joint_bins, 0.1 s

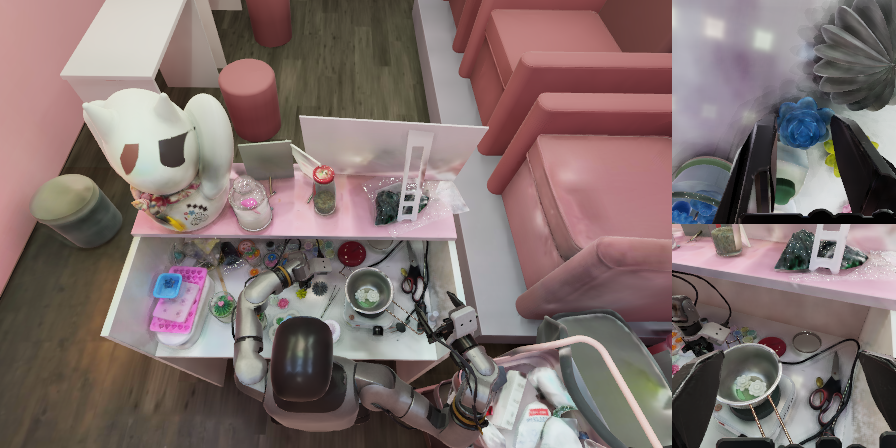R joints 38 -63 -107 -22 81 74 50, 166 -275 331, 88 38 -27, 39 -92 -1, 82. L joints -87 24 -86 32 -34 58 -54, 332 48 16, 1 -10 -99, -97 -25 1, 30. Camera -102 -50 1135, 51 1 -86, 2 -100 1

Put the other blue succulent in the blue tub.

128 128 128 128 128 128 128 255 126 128 128 127 127 129 126 0
